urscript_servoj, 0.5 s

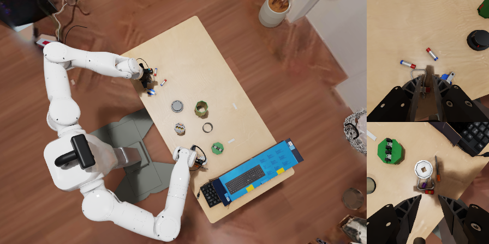R joints -12 -40 -9 -100 161 -11 -75, 417 -204 67, 12 -13 -98, -73 -69 0, 40. L joints 37 -11 -13 -107 -99 45 22, 401 329 61, 34 -8 -94, -22 -97 0, 21. Camera 388 -162 1407, 6 12 -99, 90 -43 0
servoj([-0.2145, -0.6996, -0.1497, -1.7419, 2.8114, -0.1993, -1.3172]) # right
rq_move(133) # right
servoj([0.6541, -0.1860, -0.2187, -1.8723, -1.7195, 0.7893, 0.3889]) # left
rq_move(190) # left

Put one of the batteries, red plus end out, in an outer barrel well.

servoj([-0.2409, -0.7192, -0.1532, -1.7086, 2.8155, -0.2287, -1.3009]) # right
rq_move(138) # right
servoj([0.6519, -0.1858, -0.2161, -1.8723, -1.7199, 0.7887, 0.3887]) # left
rq_move(193) # left
